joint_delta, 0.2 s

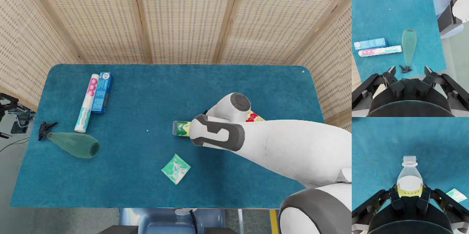R joints -15 26 24 -134 12 160 44, 512 -131 32, 1 25 -97, -100 7 0, 61. L joints 8 6 28 -117 -10 115 99, 454 532 255, -4 -17 -98, -97 23 0, 85. Camera 244 -20 890, 36 1 -93, 2 -100 0

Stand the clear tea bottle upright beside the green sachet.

R574423451500409425608460
